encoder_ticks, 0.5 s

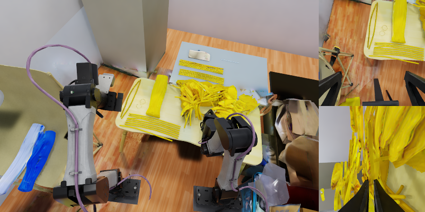R joints 13 119 24 80 22 91, 411 -204 70, 95 -17 -24, -25 -5 -97, 7. L joints 12 73 90 -78 7 12, 274 267 316, 49 -2 -87, -4 -100 0, 90. Camera -84 42 919, 51 3 -86, 10 -100 2
2190,3399,2319,2956,2299,3078,7,2183,2883,3073,1156,2125,2186,90

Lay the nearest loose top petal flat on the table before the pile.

2192,3394,2309,2966,2263,3067,3,2183,2883,3073,1156,2125,2186,90
